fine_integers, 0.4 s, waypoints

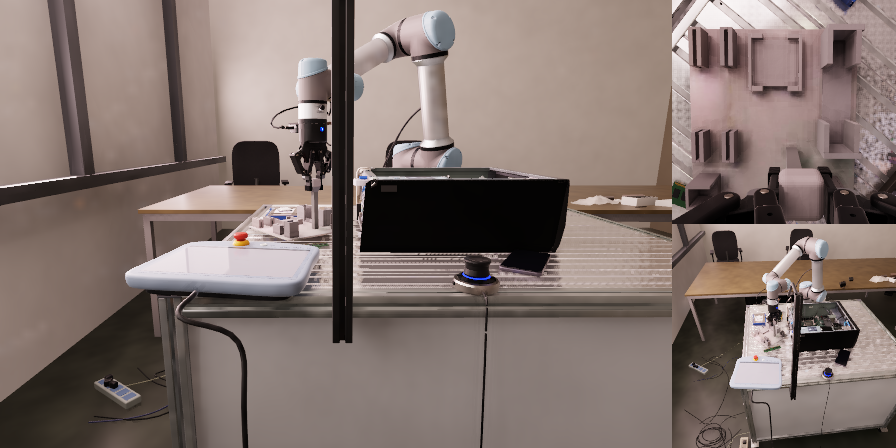R 455 -334 138, 0 1 -100, -62 79 0, 32. Camera 1559 -277 255, -98 0 -20, 0 100 0
45532,-33419,13755,-10237,29646,63,3151

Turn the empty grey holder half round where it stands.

47523,-34436,13773,-3194,31191,49,41
